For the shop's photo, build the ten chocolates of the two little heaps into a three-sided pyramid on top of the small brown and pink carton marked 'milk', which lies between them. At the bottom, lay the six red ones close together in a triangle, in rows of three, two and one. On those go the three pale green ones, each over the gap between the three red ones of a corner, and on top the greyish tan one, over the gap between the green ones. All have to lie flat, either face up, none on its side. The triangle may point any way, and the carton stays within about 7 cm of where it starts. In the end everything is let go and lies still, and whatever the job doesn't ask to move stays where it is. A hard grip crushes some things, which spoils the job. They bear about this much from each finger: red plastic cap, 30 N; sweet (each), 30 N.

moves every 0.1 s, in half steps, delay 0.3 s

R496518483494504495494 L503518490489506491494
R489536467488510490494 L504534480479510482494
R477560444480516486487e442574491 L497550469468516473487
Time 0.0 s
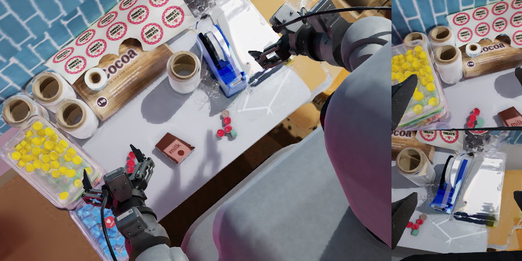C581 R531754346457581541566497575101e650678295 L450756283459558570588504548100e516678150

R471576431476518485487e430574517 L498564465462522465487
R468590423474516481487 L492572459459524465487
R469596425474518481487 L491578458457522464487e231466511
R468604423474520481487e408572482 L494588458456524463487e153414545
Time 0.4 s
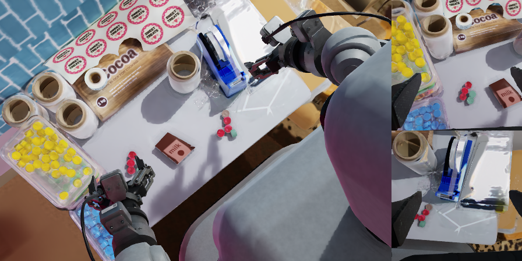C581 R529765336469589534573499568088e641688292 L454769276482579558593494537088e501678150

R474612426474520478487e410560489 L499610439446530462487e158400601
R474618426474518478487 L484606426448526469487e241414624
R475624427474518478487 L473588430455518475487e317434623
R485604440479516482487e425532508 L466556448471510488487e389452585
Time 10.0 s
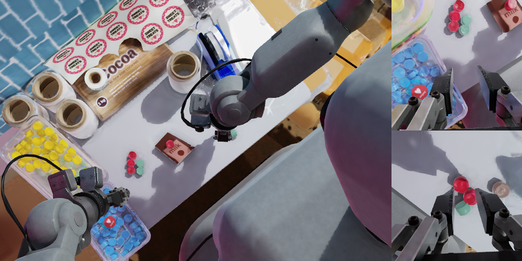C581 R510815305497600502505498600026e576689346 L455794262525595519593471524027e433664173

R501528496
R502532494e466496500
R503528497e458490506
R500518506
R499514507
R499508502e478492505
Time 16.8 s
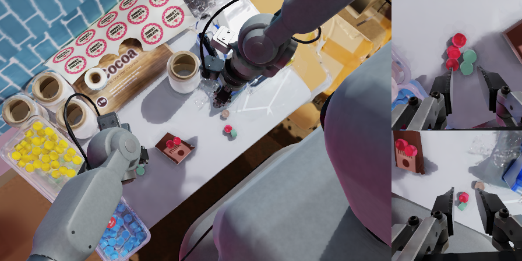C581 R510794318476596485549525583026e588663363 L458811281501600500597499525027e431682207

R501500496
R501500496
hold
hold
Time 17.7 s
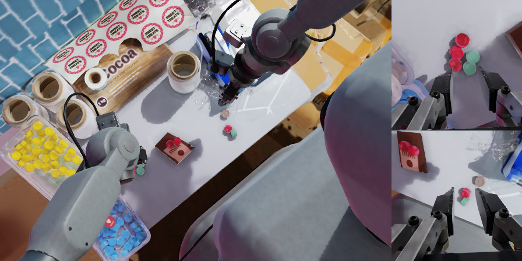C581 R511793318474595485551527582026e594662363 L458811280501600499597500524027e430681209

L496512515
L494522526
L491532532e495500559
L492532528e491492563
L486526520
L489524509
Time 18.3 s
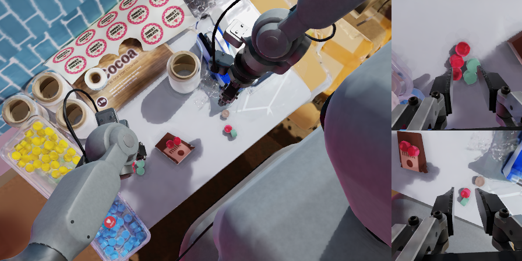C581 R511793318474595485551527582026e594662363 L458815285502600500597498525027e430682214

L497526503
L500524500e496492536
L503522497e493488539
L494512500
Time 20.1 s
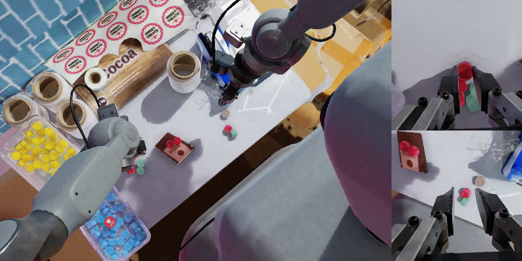C581 R511793318474595485551527582026e594662363 L456823287501600499597500525015e429680225

L524458515502494501500
L551466530502490501500e499496526
L598468548501484498500e515514544
L613464559501482498500
L602478552503484497500
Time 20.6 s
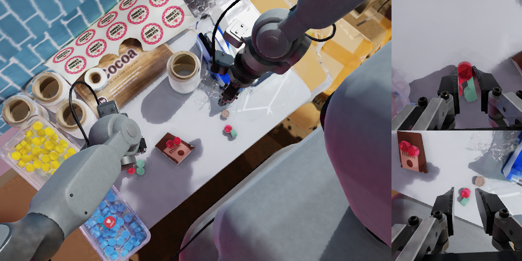C581 R511793318474595485551527582026e594662363 L461816289500600499596501530015e429680226

L580496539501488498500
L537504515498494499500
L513502506
L493502499
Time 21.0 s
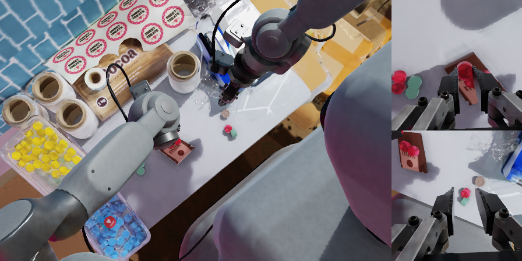C581 R511793318474595485551527582026e594662363 L479812299500600500592501540015e433684233

L494500500
L496500499
hold
hold
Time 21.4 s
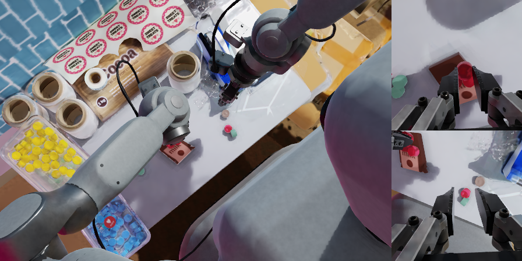C581 R511793318474595485551527582026e594662363 L481812300501600499591500540015e435686235

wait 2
L499510502
L497522503
L501524498
L506518492
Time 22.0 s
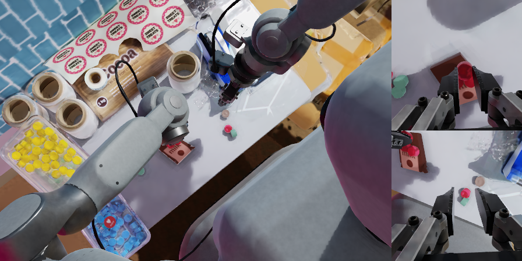C581 R511793318474595485551527582026e594662363 L480813300501600499591500541015e435686235

L508514491
L507510495
L505506497
L504504498
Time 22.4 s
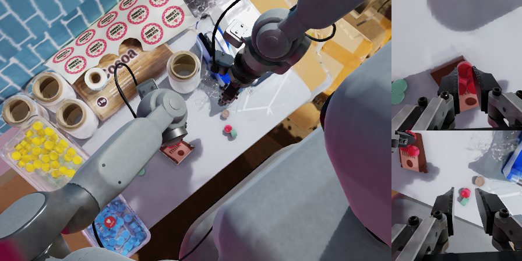C581 R511793318474595485551527582026e594662363 L480816300501600499591500541015e436687235

L504502498e498496509
L506502500e498496509
L504500501
L504500501
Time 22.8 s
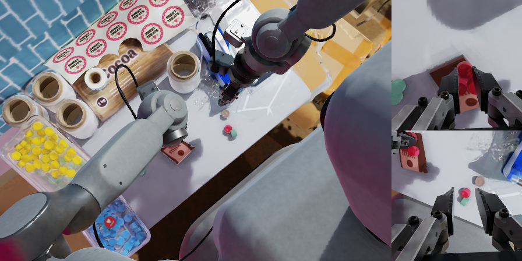C581 R511793318474595485551527582026e594662363 L480817299501600499591500541015e436687236

hold
hold
L502500501500500500514
L503500500500500500511
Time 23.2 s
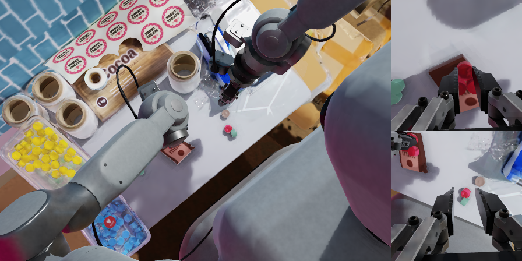C581 R511793318474595485551527582026e594662363 L481817299501600499591500541015e436687236

L502500501500500500508
hold
hold
hold
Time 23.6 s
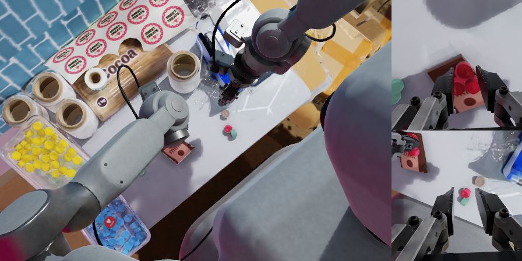C581 R511793318474595485551527582026e594662363 L481817299501600499591500541025e436687236

hold
L498484499
L498470499
L481476489502496501500
L463488479502492501500
L434500460500488500500
L419502453500484500500
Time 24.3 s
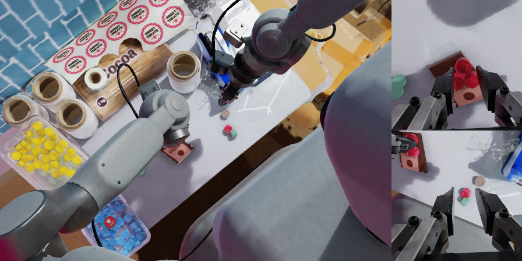C581 R511793318474595485551527582026e594662363 L481813299501600499591500541025e434685234

L409510447499482502500
L413514448500482500500
L430516456500486500500
L442516464499490502500
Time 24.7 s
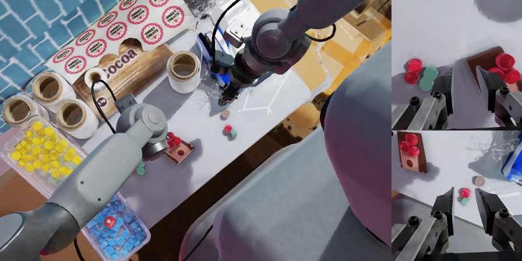C581 R511793318474595485551527582026e594662363 L466814290500600499587500550025e429681226

L473508485e501500477
L490502494e503504484
hold
hold
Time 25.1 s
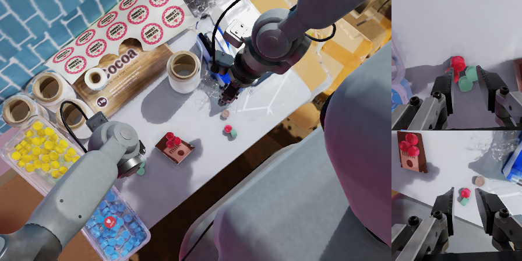C581 R511793318474595485551527582026e594662363 L455817283500600499583500556025e427678220

L496500499
L496500499
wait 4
L498512499500496500500
L500526497500492500500
L501530498501494498500
L506524502
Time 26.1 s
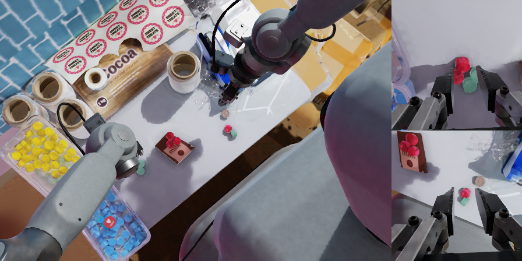C581 R511793318474595485551527582026e594662363 L454818283500600499582501557025e428679218

L500518503
L503514503
L503508503
L503504500
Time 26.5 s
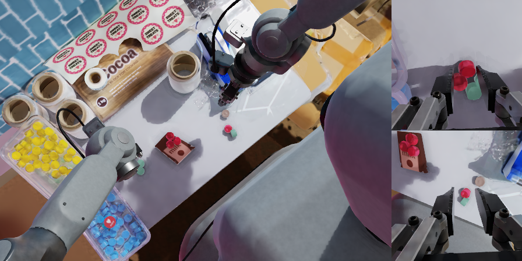C581 R511793318474595485551527582026e594662363 L454822283501600499581500559025e429681219

L504502501
L506502502
L504502501
L504502501
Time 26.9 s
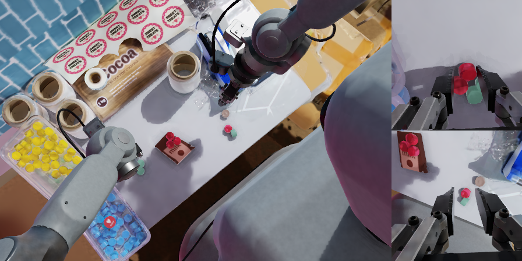C581 R511793318474595485551527582026e594662363 L455823283501600499581500559025e430682219

L503500503
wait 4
L500500500499500502494
L500500500499500502494
L500500500500500500487
L498500499500500500488
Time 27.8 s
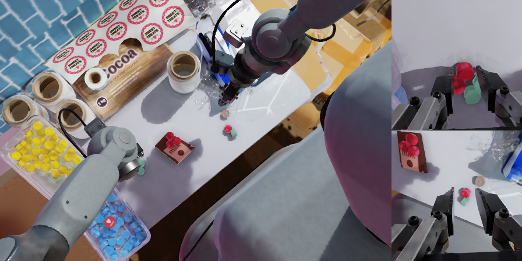C581 R511793318474595485551527582026e594662363 L455823283500600499581500559024e430682220

L498500499500500500491
L498500499500500500495
L498500499500500500495
L498500499500500500495
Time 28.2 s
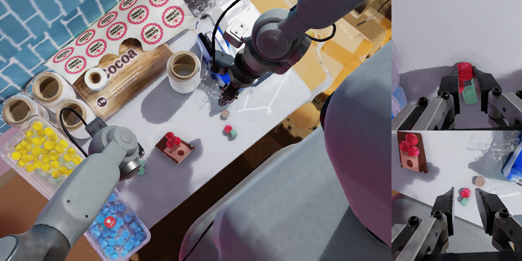C581 R511793318474595485551527582026e594662363 L455823283501600499581500559015e430682220

L498480499500500500504
L500460500
L522460508500504500500
L548470517501508498500
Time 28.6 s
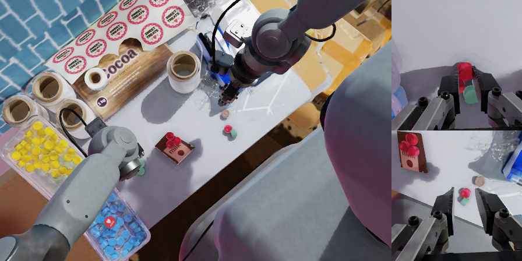C581 R511793318474595485551527582026e594662363 L455822283500600499581500559015e429682220

L582472524501514498500
L602468528501518498500
L613474533503522497500
L610484530501522498500e534536528
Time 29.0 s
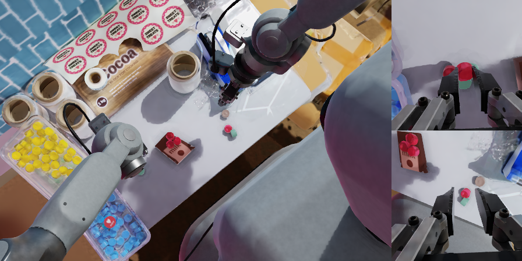C581 R511793318474595485551527582026e594662363 L461816284499600498583502555015e429681220

L587496521501516498500e533536523
L572502517500512497500
L532502509
L515500504
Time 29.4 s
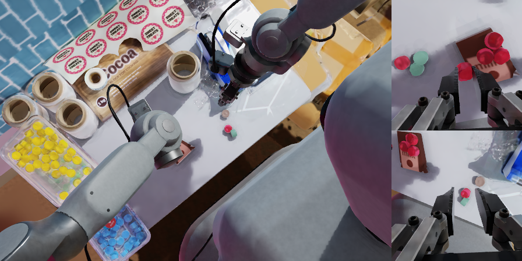C581 R511793318474595485551527582026e594662363 L481812289500600499590500543015e433685225

hold
hold
hold
hold
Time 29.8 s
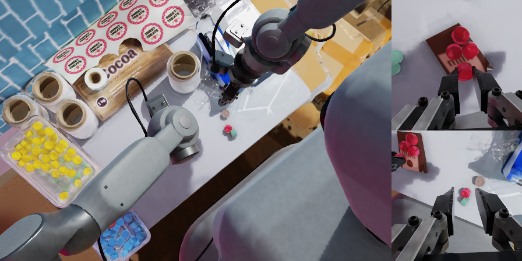C581 R511793318474595485551527582026e594662363 L485813290500600499591500541015e436688228

hold
L500512500
L500522500
L502522501
L499518504
L499512507
L499508504
L502504504
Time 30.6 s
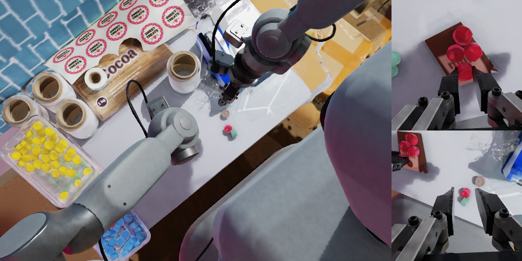C581 R511793318474595485551527582026e594662363 L485816291500600499591501541015e437689228

hold
L503500503
hold
hold
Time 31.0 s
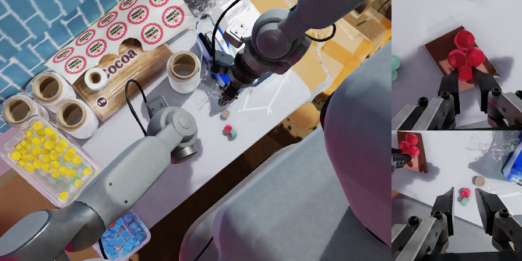C581 R511793318474595485551527582026e594662363 L484817291500600499591501541015e437689229

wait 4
L500500500500500500514
L500500500500500500511
L500500500500500500509
hold
hold
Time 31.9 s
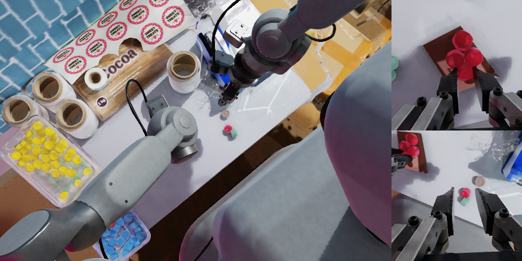C581 R511793318474595485551527582026e594662363 L485817291500600499591500541024e437689229

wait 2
L500486500
L500470500
L474474491501514498500
L448488485501530498500
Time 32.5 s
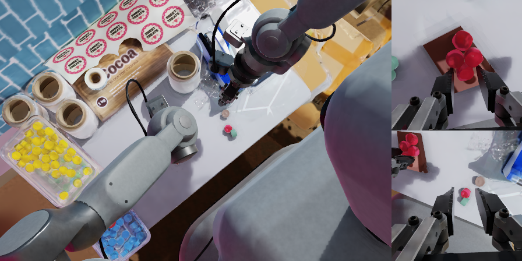C581 R511793318474595485551527582026e594662363 L485817291500600499591500541025e436688229

L406506465500550503500
L389514458500564503500
L396518456497552503500e453432515
L416518466497538503500e466444531
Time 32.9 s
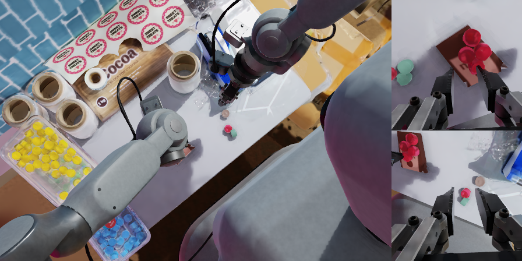C581 R511793318474595485551527582026e594662363 L478814289502600500598498519025e431682228

L456510487500522503500
L478504495500506503500
hold
hold
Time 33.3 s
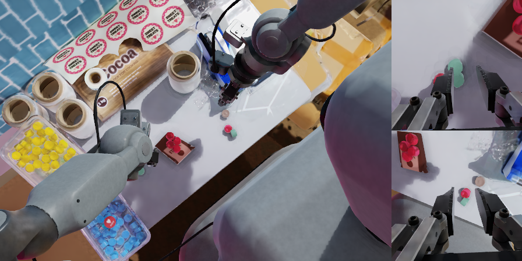C581 R511793318474595485551527582026e594662363 L462817282500600499599500490025e424673229

hold
L499510502
L499522502
L500528500e507504532
L500526497e506500536
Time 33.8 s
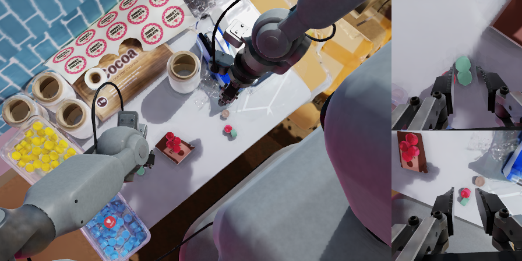C581 R511793318474595485551527582026e594662363 L462818282500600500599500490025e424672231

L494518498
L494514498
L498506499
Le501496514
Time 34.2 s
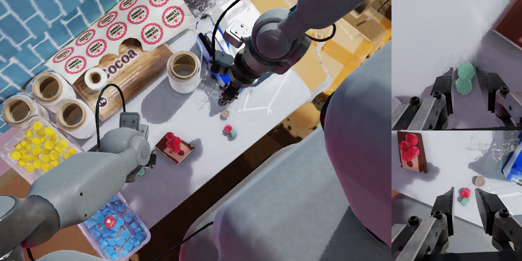C581 R511793318474595485551527582026e594662363 L462823282500600500599500490025e425673235

Le500494513
hold
hold
hold
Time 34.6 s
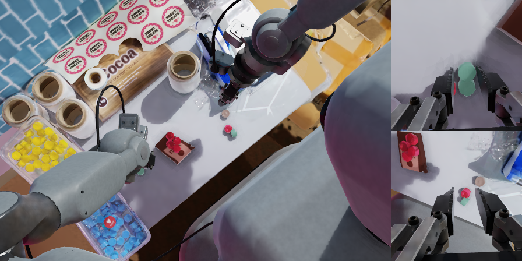C581 R511793318474595485551527582026e594662363 L462823282500600500599500490025e425673236

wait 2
L500500500499500502494
L500500500500500500494
L502500501500500500487
L498500499500500500488
L497500500500500500491
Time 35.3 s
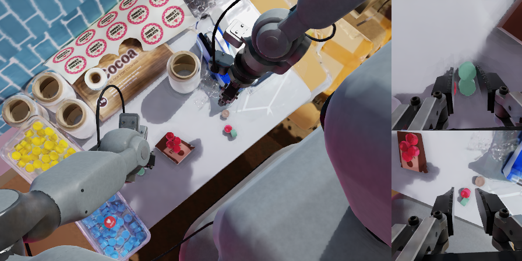C581 R511793318474595485551527582026e594662363 L462823282500600499599500490021e425673237

L500500500500500500492
L500500500500500500494
L498502499500500500494
L500480500500500500504
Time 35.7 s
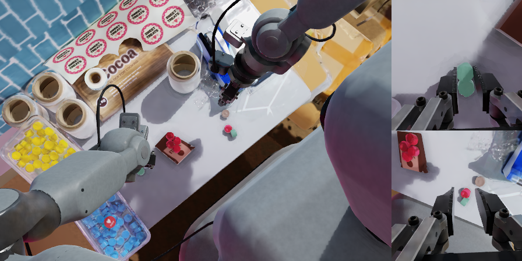C581 R511793318474595485551527582026e594662363 L462823282500600499599500490017e425672237

L500460500
L523456517500502500500
L547460534500504500500e501482540
L583460557501510498500e514492567
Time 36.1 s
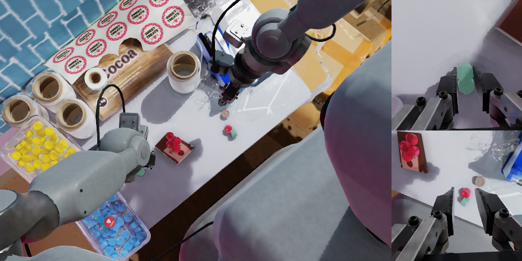C581 R511793318474595485551527582026e594662363 L462820281500600499599500490017e425671238

L597458568501514498500
L586472557501512498500
L567484548501508498500
L533494523e515494541
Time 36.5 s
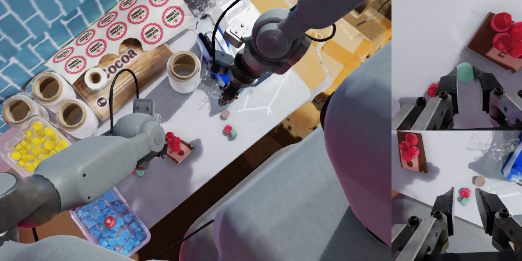C581 R511793318474595485551527582026e594662363 L474812290499600498599500485017e426669245

L514498509e506490526
L494500500
hold
hold
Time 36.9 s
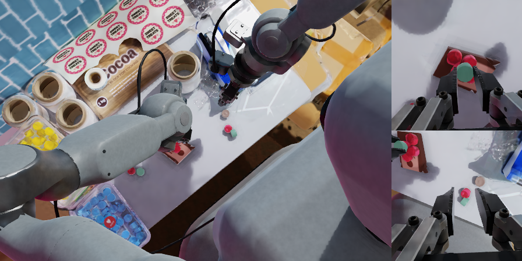C581 R511793318474595485551527582026e594662363 L483810296500600499598500481017e429670253

hold
L500508500
L500516500
L501518498
L503516500e510492529
L503512500e510486532
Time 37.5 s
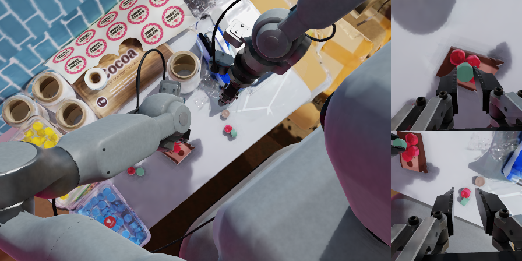C581 R511793318474595485551527582026e594662363 L482811296500600499598500481017e430669254

L497508500
L496506499
hold
hold
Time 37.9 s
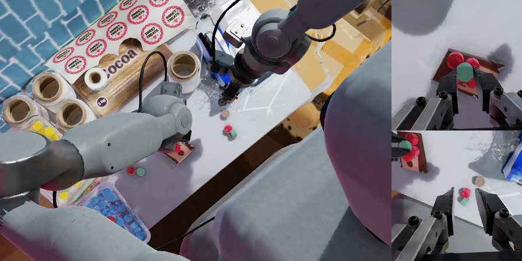C581 R511793318474595485551527582026e594662363 L483814295500600499598500481017e431669257

hold
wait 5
L500500500500500500514
L500500500500500500509
L500500500500500500506
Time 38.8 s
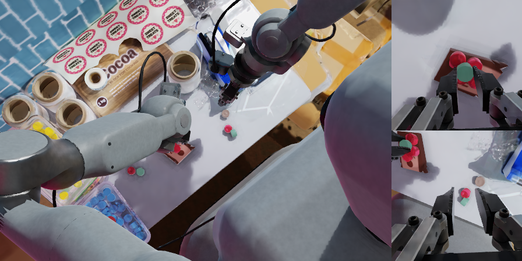C581 R511793318474595485551527582026e594662363 L483814296500600499598500481017e431669258

hold
hold
hold
L500484500
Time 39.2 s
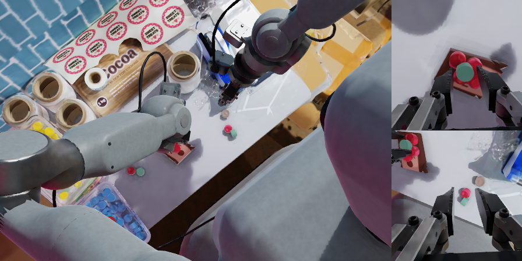C581 R511793318474595485551527582026e594662363 L483814296500600499598500481026e431668258

L500470500
L479474488500516500500
L460488476500532500500
L429504451499550502500e480444517
L414514438499564502500e483440523
L399522431499570504500
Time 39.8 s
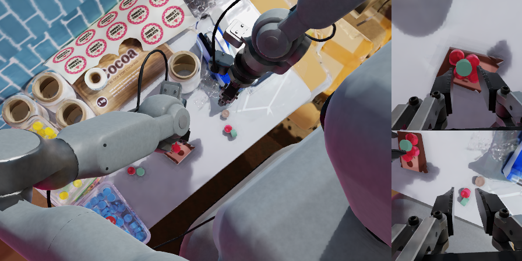C581 R511793318474595485551527582026e594662363 L480811294501600500595499470026e429663258

L401528432499570504500
L419526444497554503500
L437520460497540503500
L466510484500520503500
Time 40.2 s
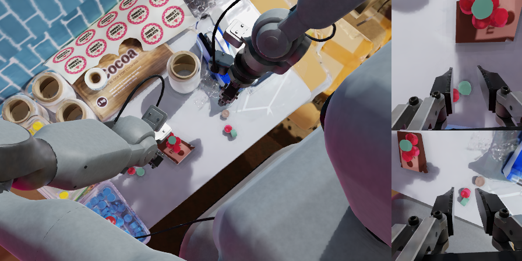C581 R511793318474595485551527582026e594662363 L464815281501600501569500428026e426655261

L485502493e495502490
Le495502488
hold
hold
